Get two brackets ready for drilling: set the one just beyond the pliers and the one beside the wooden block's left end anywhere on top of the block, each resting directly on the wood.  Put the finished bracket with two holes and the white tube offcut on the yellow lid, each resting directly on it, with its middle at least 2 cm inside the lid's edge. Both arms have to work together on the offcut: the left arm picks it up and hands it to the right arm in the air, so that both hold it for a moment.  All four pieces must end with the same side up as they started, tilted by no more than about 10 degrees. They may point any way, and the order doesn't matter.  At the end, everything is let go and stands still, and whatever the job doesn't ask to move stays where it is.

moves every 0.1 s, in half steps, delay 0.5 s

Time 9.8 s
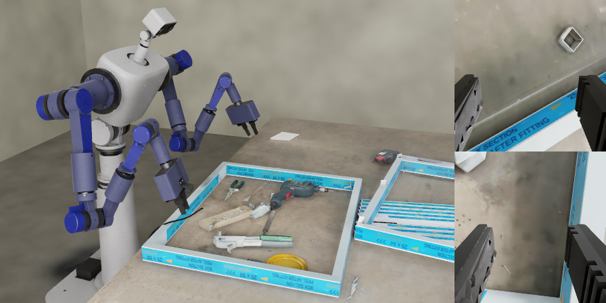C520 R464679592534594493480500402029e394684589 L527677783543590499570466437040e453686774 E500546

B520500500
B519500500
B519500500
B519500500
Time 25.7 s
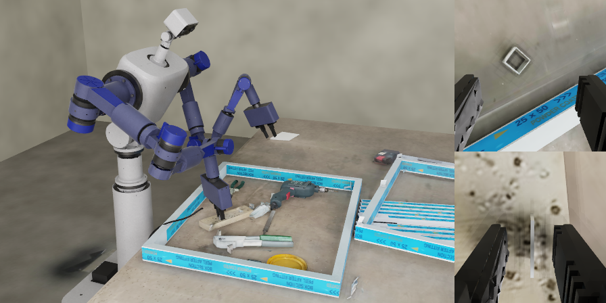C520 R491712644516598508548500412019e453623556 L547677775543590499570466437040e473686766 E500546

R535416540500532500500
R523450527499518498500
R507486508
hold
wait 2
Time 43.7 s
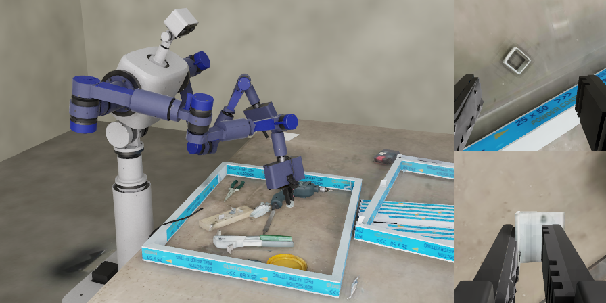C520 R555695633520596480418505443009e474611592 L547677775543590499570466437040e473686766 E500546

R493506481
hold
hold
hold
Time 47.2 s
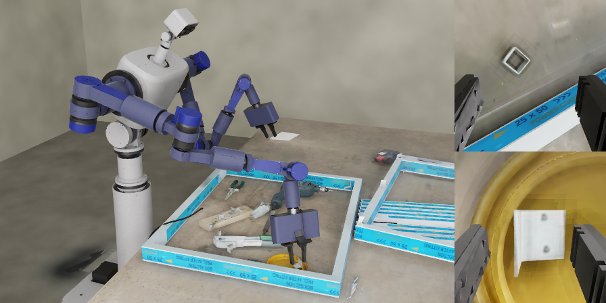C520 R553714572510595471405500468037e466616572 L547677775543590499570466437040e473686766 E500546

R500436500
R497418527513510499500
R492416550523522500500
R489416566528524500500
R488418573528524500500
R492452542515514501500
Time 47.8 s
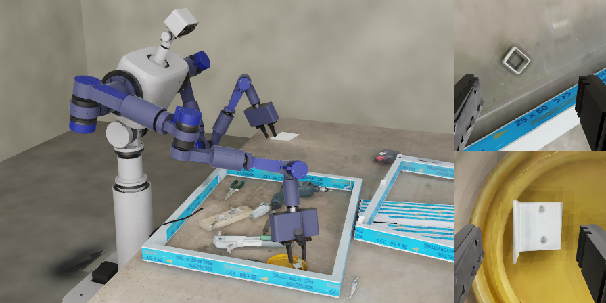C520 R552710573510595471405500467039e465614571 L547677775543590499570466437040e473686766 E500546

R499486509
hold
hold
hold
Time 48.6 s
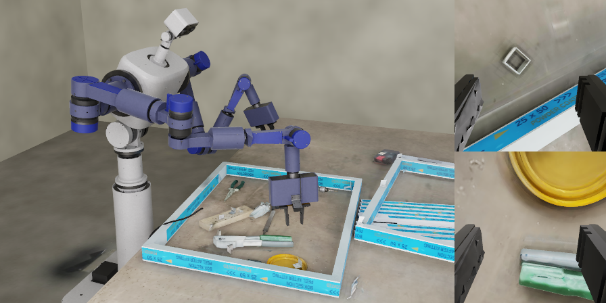C520 R551688588507599490401506487039e464605567 L547677775543590499570466437040e473686766 E500546

L544502492495498491500e520512552
L550504489492498490500e523514564
L553508486491498493500e525512576
L549514483488498496500e528510584
L544520481484498498500e525508593
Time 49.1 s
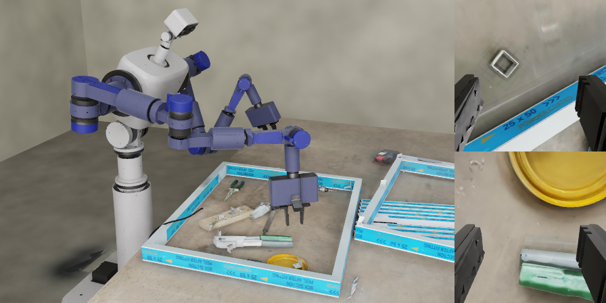C520 R551688588507599490401505487039e464605567 L551676774546589498569462439040e475687769 E500546

L537530479484496502500e524502600
L528538483482494509500e524496607
L518546486480492514500e523490609
L507552491479490519500e517484611
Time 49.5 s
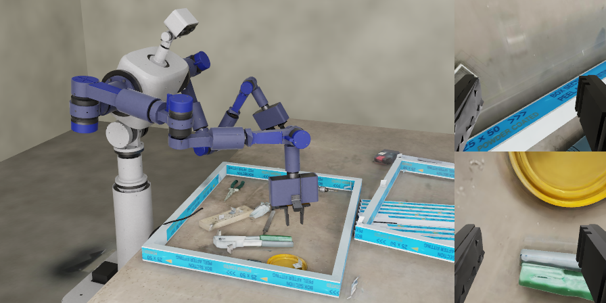C520 R551688588507599490401505487039e464605567 L561677770551586492568454444040e480689783 E500546

L497556497479488523500e515478610
L487558505480484527500e512472609
L479558512480478531500e510466603
L475552518481476533500e509462595
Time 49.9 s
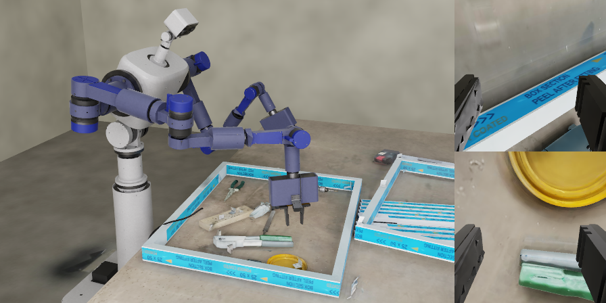C520 R551688588507599490401505487039e464605567 L569684766549586482573449454040e485689804 E500546

L471550524484474536500e507458591
L468544527488474535500e506456581
L469536531489474532500e500458573
L473528530490474530500e499460565
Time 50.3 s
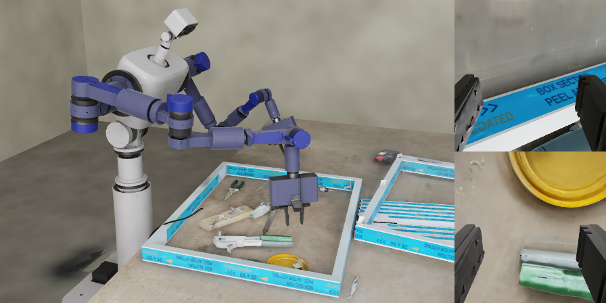C520 R551688588507599490401505487039e464605567 L567696764535589472586458472040e488684827 E500546

L476522526493476526500e499464554
L480516525495480521500e499470541
L486510518495484515500e497478531
L493506509497490510500e498486518
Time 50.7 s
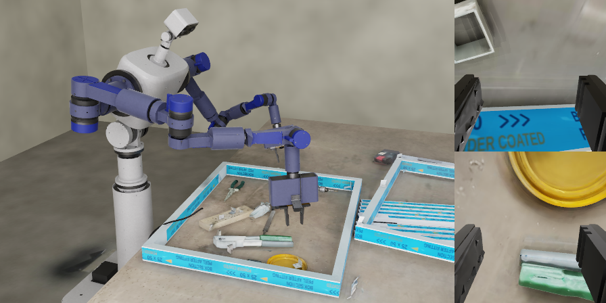C520 R551688588507599490401505487039e464605567 L561705769517592466598480494040e489676845 E500546

L498502505e502494506
hold
hold
hold
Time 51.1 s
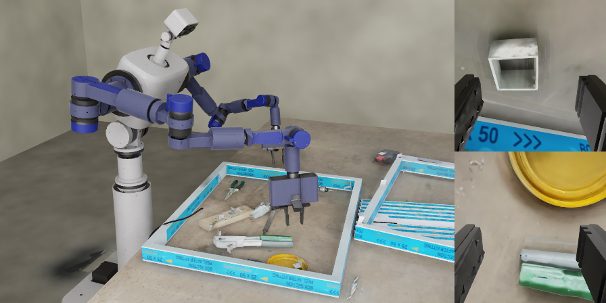C520 R551688588507599490401505487039e464605567 L556709774507593463599497512040e489669855 E500546

hold
L500508500
L497512499
L497512499
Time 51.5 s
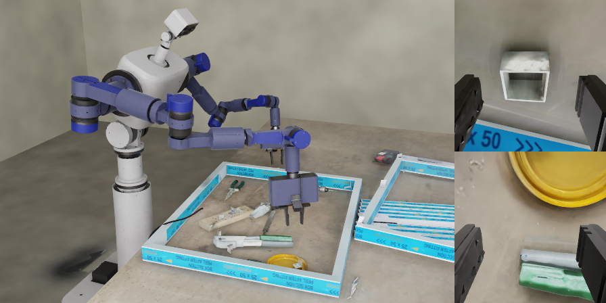C520 R551688588507599490401505487039e464605567 L555710775505593462599501514040e489668857 E500546

L497512499
L497512499e488518485
L500510500502500499500e486520482
L499510498
L499506498
L499506498
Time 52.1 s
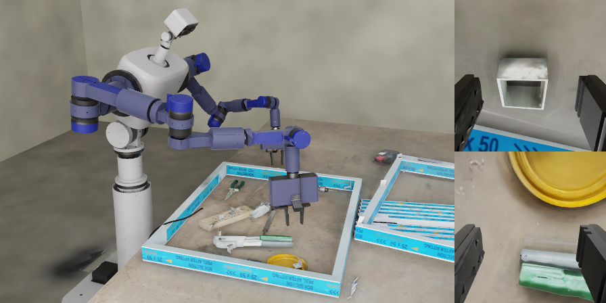C520 R551688588507599490401505487039e464605567 L555712775505593462599501515040e488668857 E500546

L499506498
L499506498e491514487
L499506498e490516485
L500504496
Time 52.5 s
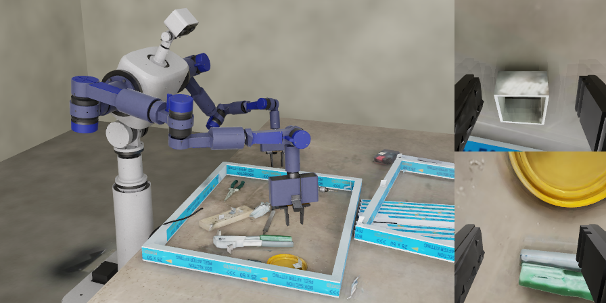C520 R551688588507599490401505487039e464605567 L555714775505593463599500515040e487671855 E500546

L501504497
L501504497
L499504498
L500504500e491512488
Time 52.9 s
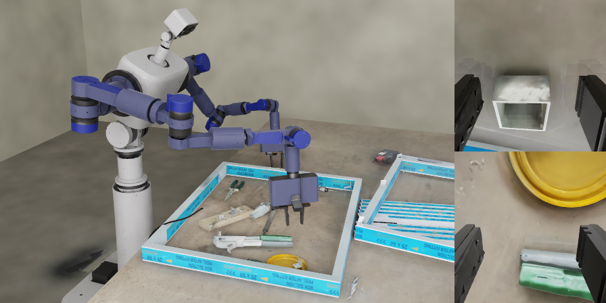C520 R551688588507599490401505487039e464605567 L555715775506593463599500515040e486672853 E500546

L502506499e491514487
L499506496
L499504498
L502504499
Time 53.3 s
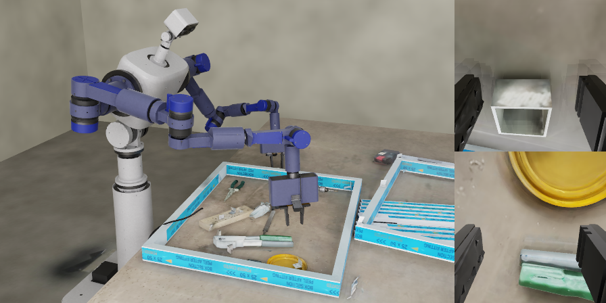C520 R551688588507599490401505487039e464605567 L555716774505593463599500515040e485673852 E500546

hold
hold
Le493506494
Le493506494
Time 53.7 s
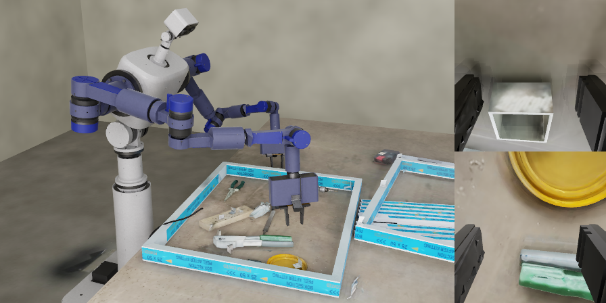C520 R551688588507599490401505487039e464605567 L555717774505593463599500515040e485675850 E500546

hold
hold
hold
L500500500500498500495
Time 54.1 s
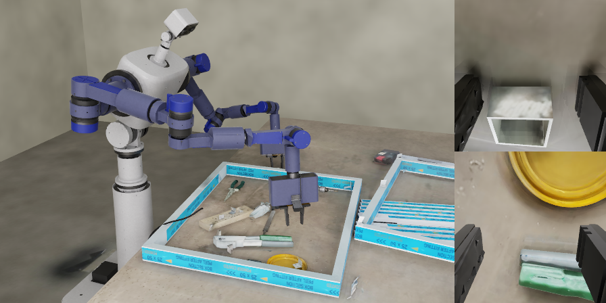C520 R551688588507599490401505487039e464605567 L555717774505593463599500515040e485675850 E500546

L500500500500498500495
L497500499500500500491
L498500501500500500491
L500500500500500500491
L500500500500500500491
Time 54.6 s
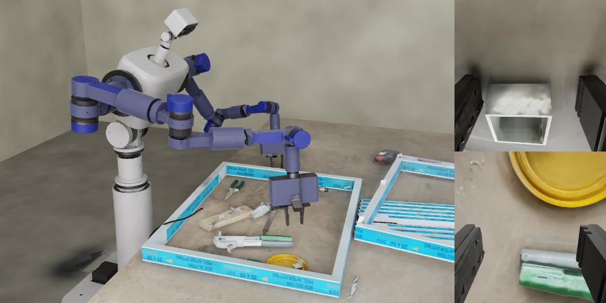C520 R551688588507599490401505487039e464605567 L555718774506593463599500515039e484676849 E500546

L500500500500500500491
L500500500500500500491
L500500500499500498491
L500500500500500500491
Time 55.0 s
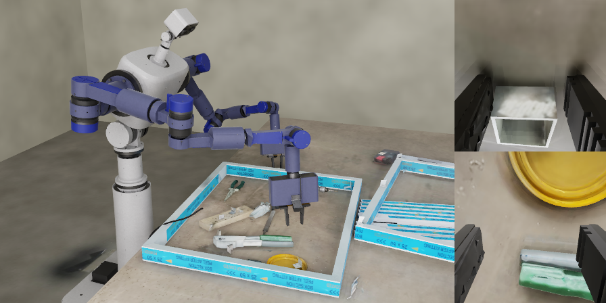C520 R551688588507599490401505487039e464605567 L555718774506593464599500515029e484676849 E500546

L500502500500500500495
L500500500500500500495
L500452500500500500495
L500406500500500500505
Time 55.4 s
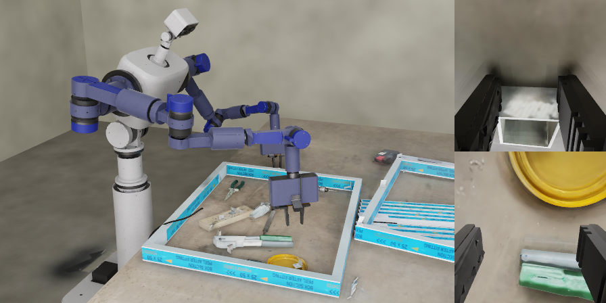C520 R551688588507599490401505487039e464605567 L555718774506593463599500515023e484676849 E500546

L500398472499516498500
L497410448499532498500
L498414432499538498500e588488439
L497414426499538498500e590484427
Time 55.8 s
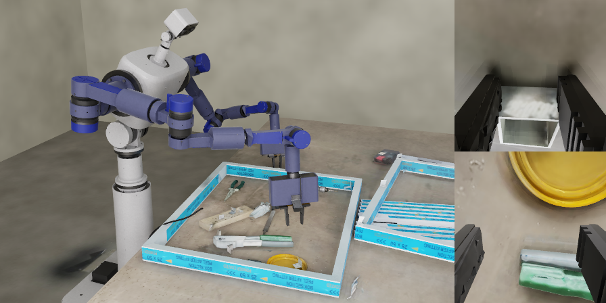C520 R551688588507599490401505487039e464605567 L554717774505593464599501516023e485675849 E500546

L497416418497536499500
L497418418497536499500
L499452451500522500500
L503486486500506500500
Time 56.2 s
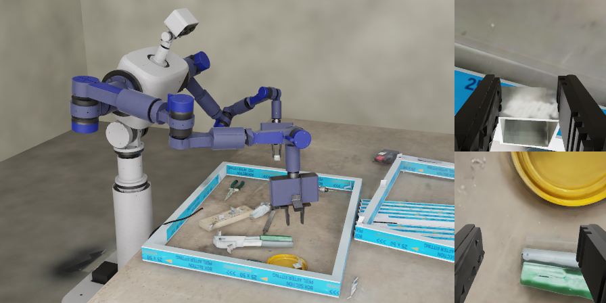C520 R551688588507599490401505487039e465605567 L553698768500593464600501501023e497672844 E500546

L500500500
hold
hold
L502502489e503500492
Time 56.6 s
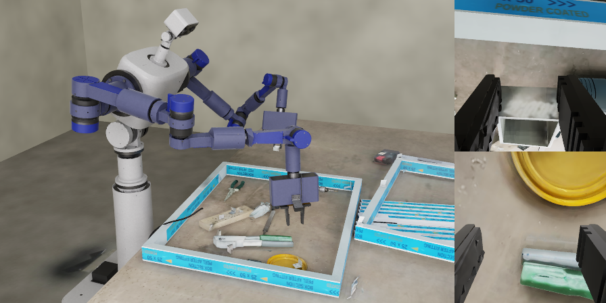C520 R551688588507599490401505487039e465605567 L552681752491593463597500476023e513668830 E500546

L506506455497500503500e512500470
L510510408493502509500e524498439
L512510363491504510500e536492409
L508510330491504510500e541482384
L500508308495506510500e541472365
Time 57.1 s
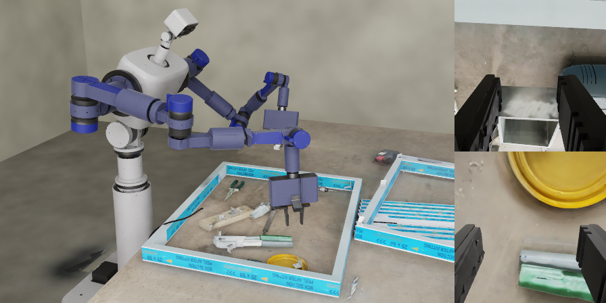C520 R550688587507599490401505487039e464605567 L553680750490593464596500473023e517667826 E500546

L490504292497506508500e538458351
L480498289499506503500e529446346
L473496299504506499500e516436346
L470492313504506494500e506428352
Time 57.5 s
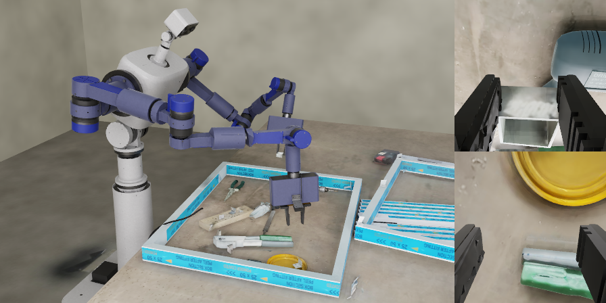C520 R551688588507599490401505487039e465605567 L554684729483590460596506473023e521666814 E500546

L469490334505504490500e495428367
L471490361506502487500e486432385
L475488390504500488500e482440408
L483488423503500490500e483454434
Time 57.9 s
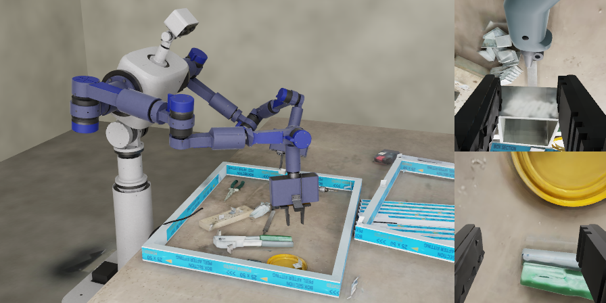C520 R551688588507599490401505487039e465605567 L552686687478589460595510469023e527657784 E500546

L492492456502500493500e488472462
L497496482e494488485
hold
hold
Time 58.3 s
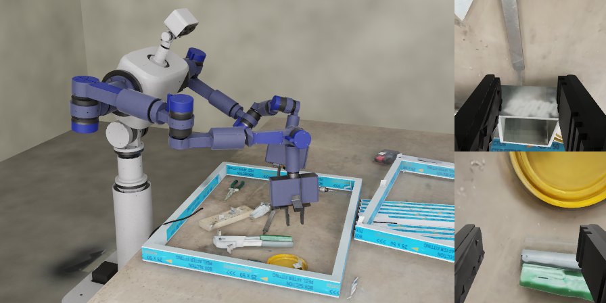C520 R551688588507599490401505487039e464605567 L546685654483592464595505468023e527644758 E500546

hold
hold
R501500513504502499500e499500496
R499498543511510496500e495502493
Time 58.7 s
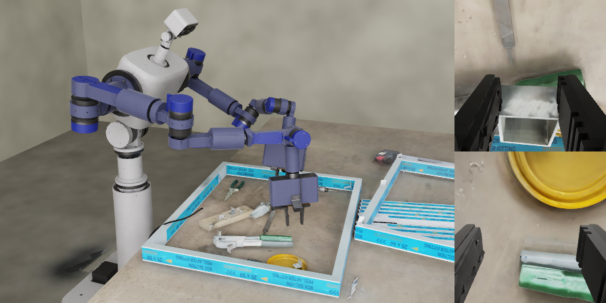C520 R551688587507599490401505487039e464605566 L545683646487593465595501468023e525638750 E500546

R497492582522518491500e495506491
R494486614531524492500e494508490
R487478627537530496500e495508491
R479470636540532499500e494508490
R473464630539532502500e492508490
R468462613534528506500e492508490
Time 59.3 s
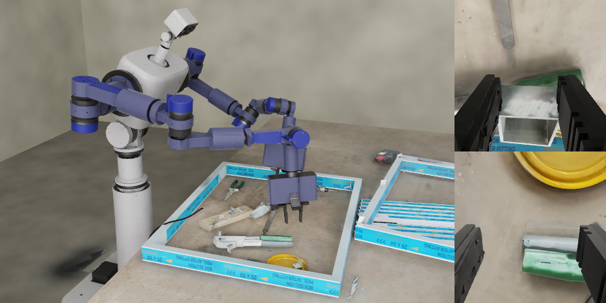C520 R550688594508600495401508493039e464605566 L545683646487593465595501468023e525638750 E500546

R473468585528520506500e495506493
R483480551517512504500e497504497
R493492520505504502500e500502500
R497498503
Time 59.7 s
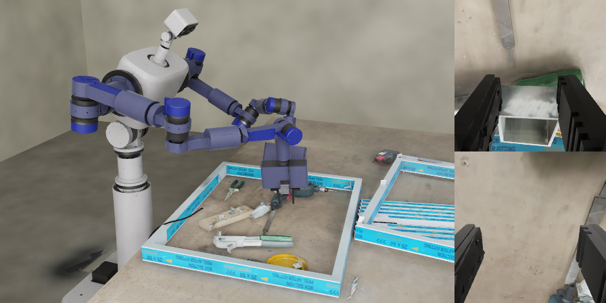C520 R547683621512597520402508519039e462607564 L545683646487593465595501468023e525638750 E500546

hold
hold
hold
R501504504
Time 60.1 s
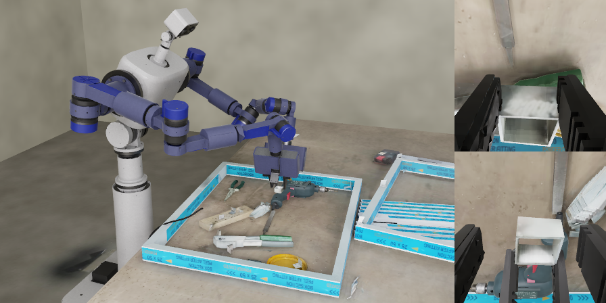C520 R542677637512593534405500532039e461608562 L545683646487593465595501468023e525638750 E500546

R500510506
R500512506
R500510504
R500508504
R500508504
R500506504
R500506504
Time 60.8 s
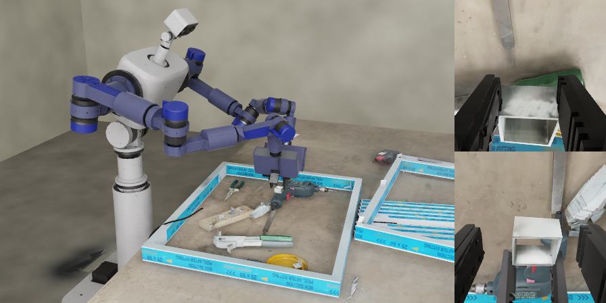C520 R542678637512593535405500533039e461608563 L545683646487593465595501468023e525638750 E500546

R501506502
R501506502
R501506502
R499504503
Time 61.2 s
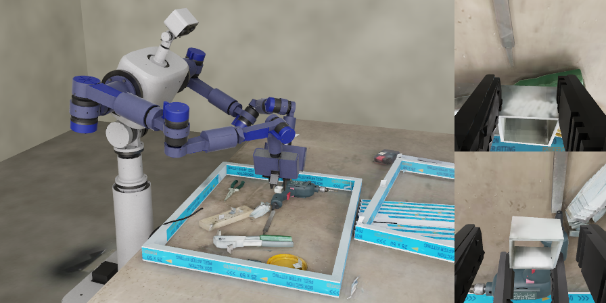C520 R542679638512593535405500533039e462609563 L545683646487593465595501468023e525638750 E500546

R499504503
R501506502
R501506502
R499504503503500501500
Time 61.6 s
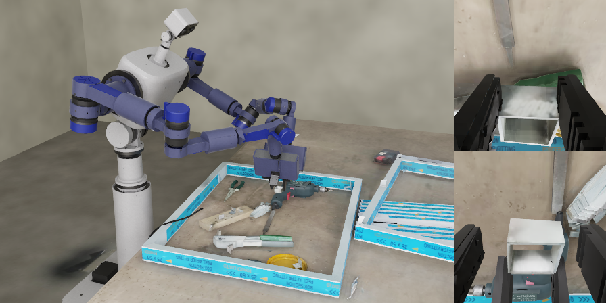C520 R542680639512593535405500533039e462610563 L545683646487593465595501468023e525638750 E500546

R499504503
R501506502
R501506502
R500504500
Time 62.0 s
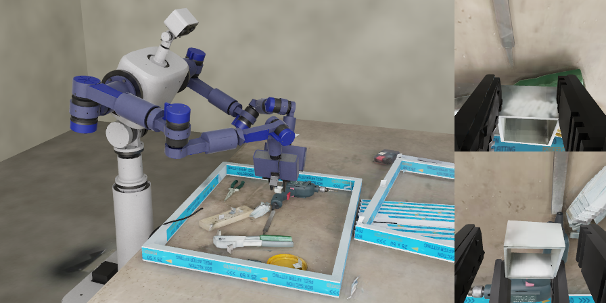C520 R542681639512593535405500533039e462610564 L545683646487593465595501468023e525638750 E500546

hold
hold
hold
hold
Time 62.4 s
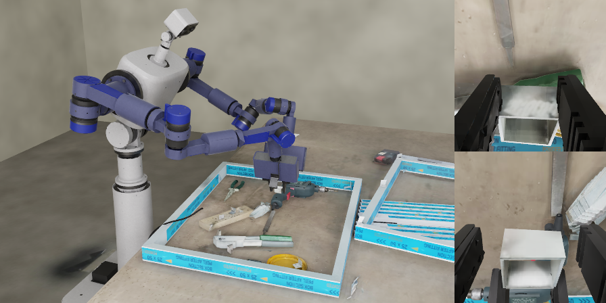C520 R542683639512593536406499533039e462611564 L545683646487593465595501468023e525638750 E500546

R500500500500500500495
R500500500500500500495
R500500500500500500491
R500500500500500500491
R501500502500500500491
R500500500500500500491
R500500500500500500491
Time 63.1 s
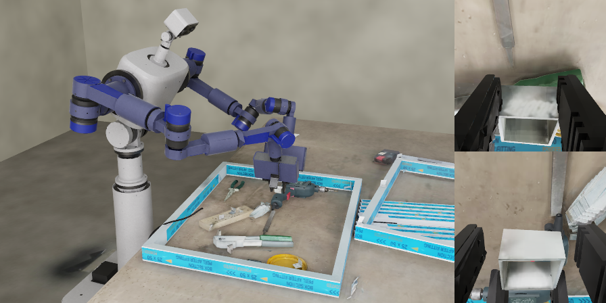C520 R542683639512593536406499533037e462611564 L545683646487593465595501468023e525638750 E500546

R498500501500500500491
R498500501500500500491
R500500500500500500491
R500500500500500500495
